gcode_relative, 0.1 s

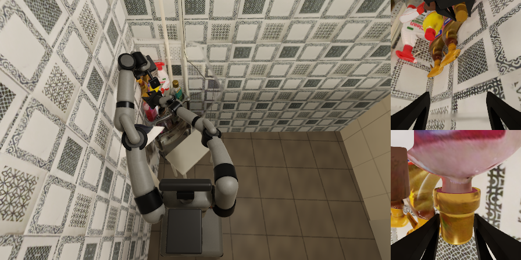R 592 268 254, 53 81 -26, -84 54 0, 36. L 552 228 490, 40 30 -86, -63 78 -2, 59. Camera -158 -35 1229, 47 0 -88, 0 -100 0

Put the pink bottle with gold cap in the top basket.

T1 G91 G1 X0.5 Y-0.6 Z-2.2 A0.0 B0.0 C0.0 S0.0
T2 G91 G1 X0.0 Y0.0 Z0.0 A0.0 B0.0 C0.0 S60.0
